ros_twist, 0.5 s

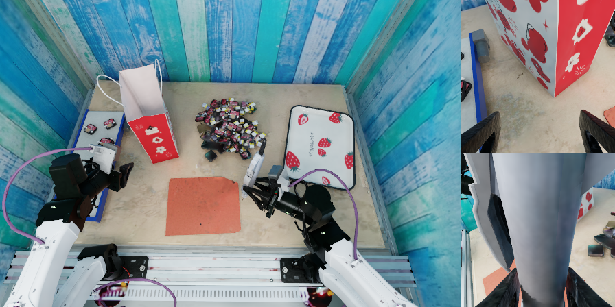R 205 -100 192, 47 88 -11, 85 -48 -23, 32. L 286 290 153, 80 -23 -56, -31 -95 -7, 61. Camera -45 -38 839, 47 -1 -88, 1 -100 2

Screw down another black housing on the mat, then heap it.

right_twist: {linear: {x: 0.000, y: 0.000, z: 0.000}, angular: {x: 0.00, y: 0.00, z: 0.00}}
right_gripper: {position: 0.000}
left_twist: {linear: {x: 0.060, y: 0.086, z: 0.010}, angular: {x: -0.01, y: -0.06, z: 0.14}}
left_gripper: {position: 0.062}
